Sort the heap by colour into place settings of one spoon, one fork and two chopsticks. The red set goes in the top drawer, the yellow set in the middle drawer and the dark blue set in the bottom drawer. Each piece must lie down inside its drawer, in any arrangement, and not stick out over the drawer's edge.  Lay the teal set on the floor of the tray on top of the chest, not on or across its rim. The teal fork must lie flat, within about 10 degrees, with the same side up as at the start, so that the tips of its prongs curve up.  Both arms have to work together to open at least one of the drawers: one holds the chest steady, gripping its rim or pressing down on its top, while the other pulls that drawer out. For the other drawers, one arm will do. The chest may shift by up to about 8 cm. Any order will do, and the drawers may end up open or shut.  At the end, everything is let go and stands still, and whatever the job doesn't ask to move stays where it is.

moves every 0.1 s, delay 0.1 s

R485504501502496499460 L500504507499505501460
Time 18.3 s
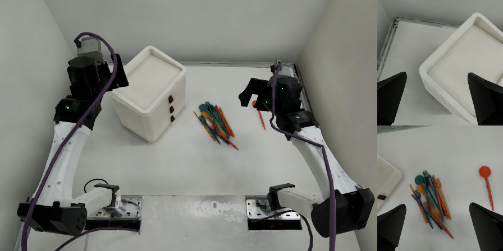C560 R559677383479546587596529508090 L437653386494531595599494508091

R470508501504492499460 L501508513497510502460
R471507502505492499460 L502508513497511503465
R466505505507490498481 L504508517497514504492
R466500509510491498486 L508504518498517504495
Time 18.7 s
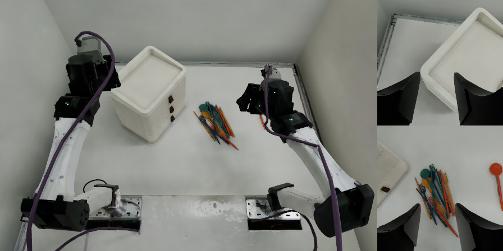C560 R552682381473547584595528515043 L436656388498535594600494504047

R457500510513489498495 L507502520499520504500
R467498509511491498500 L506497517501516503500
R468498510512492498500 L508492517502517503500
R467495512513492499500 L509489517503519504500
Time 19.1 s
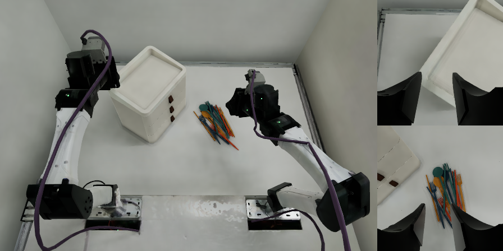C560 R541686381464544582593526527034 L436663393509542590600496492045

R457497510514489499500 L508489521503521504500
R466497508511491499500 L506491516503517503500
R467497509512491499500 L508495516501517503500
R465495510513491499500 L509495515501519504500
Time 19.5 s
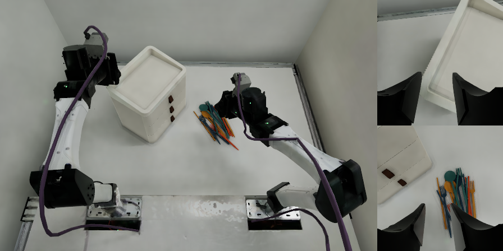C560 R531689381456540580590522538034 L436665398520544588598497479045

R456497509514488499500 L507494519501521504500
R465497507511491499500 L505495514501517503500
R466496507512491500500 L506498513500517503500
R463494507513490500500 L508498513500518503500
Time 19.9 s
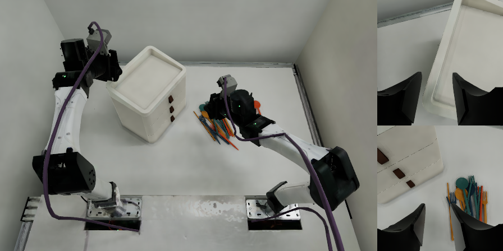C560 R521693382448537577585518549034 L436667403531547583594499466045

R454497507513488500500 L508497517500521504500
R463497505511490500500 L506497513501517503500
R462493506511490501500 L506499508500515502500
R463484508513490503500 L507497504500513502500
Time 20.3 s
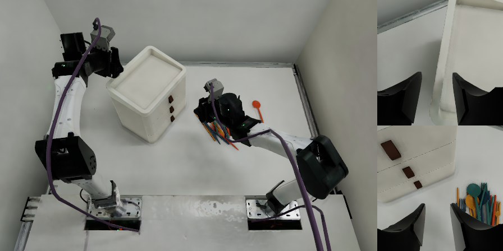C560 R511699381442536573581513558034 L437669409540550577589500454045

R459482508514489503500 L507492505501512502500
R459482507513488503500 L506493506502511501500
R466476507512491504500 L505496503501510500500
R470473508512492505500 L504495501501508500500
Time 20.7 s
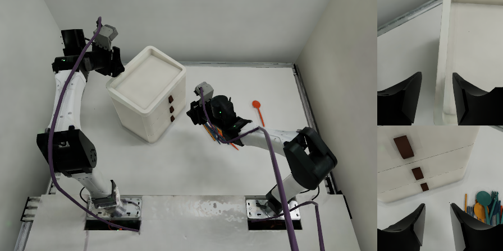C560 R504703381437535569576508565034 L438670410545552573585501447045

R473473507511493506500 L503492501502506500500
R474476507510493505500 L504490500502505499500
R476478506509494504500 L504489499503504499500
R476477505509494504500 L504489500503504499500
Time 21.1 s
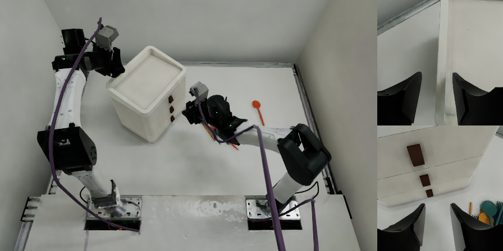C560 R499703382433532567572506569034 L438671411547553571583501445045

R477477505509495505500 L503490500503504499500
R477477505509495505500 L503490500502503499500
R479478505508495505500 L502494500
R482477505508496504500
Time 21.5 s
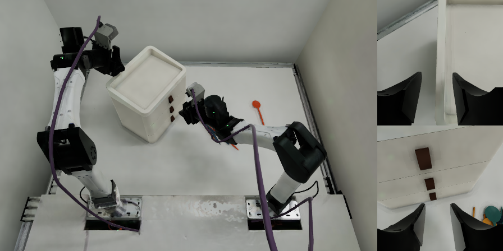C560 R496704382431531566570505571034 L438668411549551571582502442045

R485476505507497505500 L501503500
R486476504507497505500 L500504500
R487476504507497505500 L499502500
R487477504507497505500
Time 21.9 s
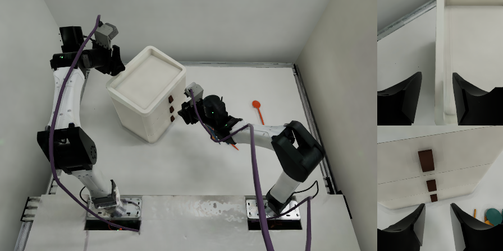C560 R495703382430530565569504572034 L439668411550551570581501442045

R489479504506498504500
R493486502504499503500
R497495501
hold
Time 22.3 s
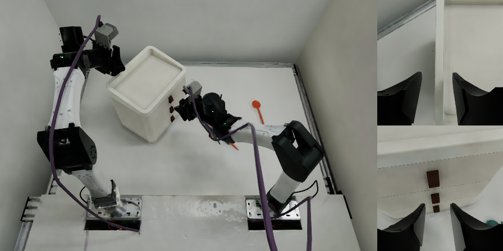C560 R492697383428523565568503574034 L439668411550551570581501442045

R501504500
R501504500
R501503500
R501502500
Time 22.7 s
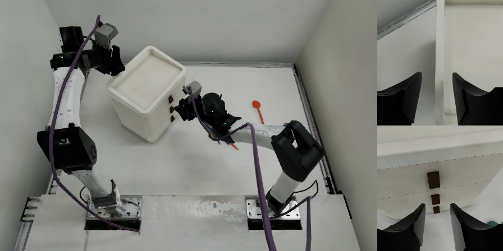C560 R492698383428523565567503574034 L438668411550551570581501442045

R501502500
R501502500
R501501500
R501502500
R501502499
R493503506499499499500 L500509497501501500495
R485505512 L499517494501501500495
R482504514 L500525494
R484504512 L501524495
R488502507 L503515498505502501500
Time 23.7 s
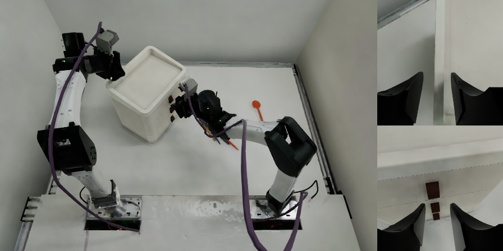C560 R488699387428523565567503574034 L438676409550554568582498442040

R489499505 L503510500507502501500
R489498505 L503502500507502501500
R490500505 L503496500506502501500
R493501504 L503492500506502500500
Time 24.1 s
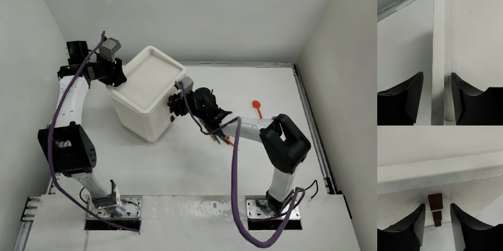C560 R484698389427523565567503574034 L438682409550554568581498442040

R496502502 L503491499505502500500
R497501501500499500466 L503492499505502500460
R498500500500499500466 L503493498504501500460
R498499501500499500479 L503494498504501500473
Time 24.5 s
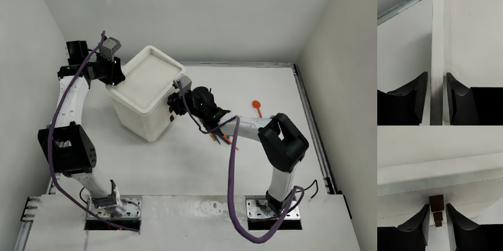C560 R483699389427524564566503575019 L438682409550553569581500441021

R500499502500500500483 L502494498502500499485
R500500502500500500483 L502495498501500498485
R500499501500500500483 L503495498500500498485
R512499494 L502496498
